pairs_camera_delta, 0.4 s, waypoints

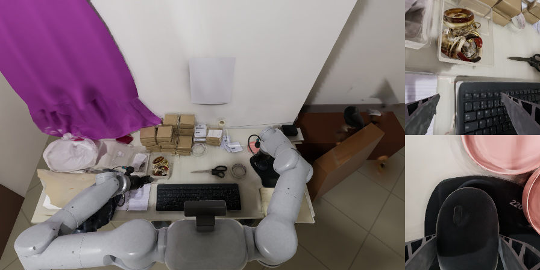R 328 155 1378, 0 56 83, 85 -43 29, 53. L -268 233 1195, 45 12 88, 87 -28 -41, 67. Camera 1246, 0 -56 -83

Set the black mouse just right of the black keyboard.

R: position x=-6 y=-16 z=-45 rotation rx=+0.1 ry=-0.2 rz=+0.3 grip=-15 | L: position x=+0 y=+0 z=+0 grip=+1
